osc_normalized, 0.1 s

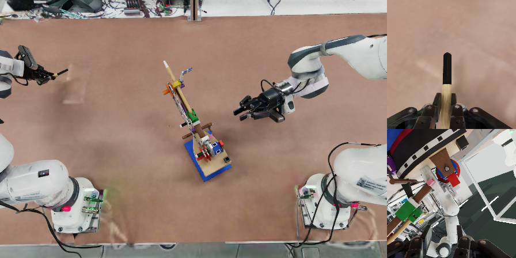R 267 -159 229, -46 89 1, -77 -40 50, 37. L 554 717 74, 33 -38 -86, -84 -54 -8, 14. Camera -85 18 1042, 34 0 -94, -1 -100 -1

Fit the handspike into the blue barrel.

[0.000, 0.000, 0.000, 0.000, 0.000, 0.000, 0.14, -0.014, -0.041, 0.059, 0.014, -0.021, -0.028, 1.00]
